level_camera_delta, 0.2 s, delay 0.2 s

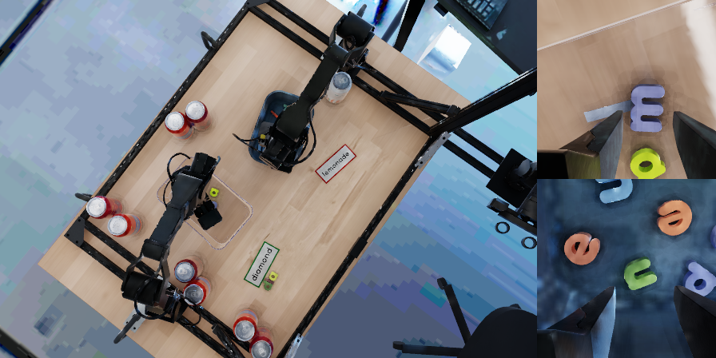R 66 1156 227, 1 100 0, 27 0 96, 34. L -201 1178 62, -8 99 -7, -53 1 85, 30. Camera 1218, 1 99 11, 100 -1 0

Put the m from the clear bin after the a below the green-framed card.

R498501497499501501499 L503507501500501500501
